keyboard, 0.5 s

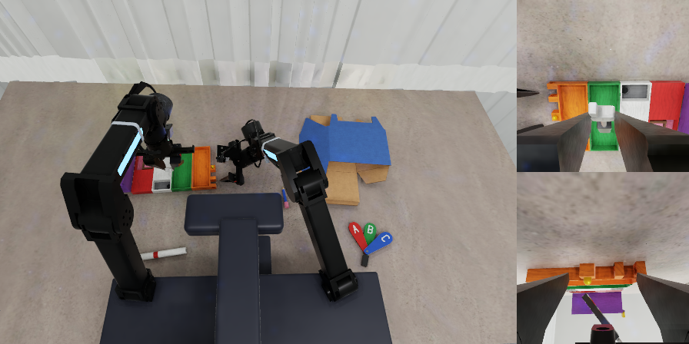R -114 916 521, -75 66 -6, 6 -3 -100, 78. L -252 754 439, 0 100 -3, -100 0 -7, 22. Camera 945, 1 87 49, 100 -1 0

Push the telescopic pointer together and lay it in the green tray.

R> d98 r8 s67 k12 e26 l9 x7 L> a5 f36 w30 k5 x22
